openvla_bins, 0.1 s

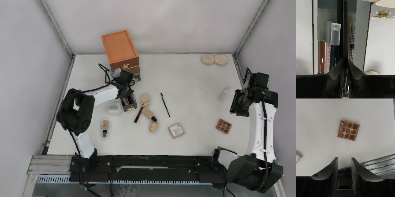R 399 60 824, 15 12 98, 94 28 -18, 23. L -122 -36 1054, -5 -14 99, 89 -45 -2, 6. Camera 940, -1 -51 -86

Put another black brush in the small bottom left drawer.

128 128 128 128 128 128 69 128 128 128 128 128 128 64
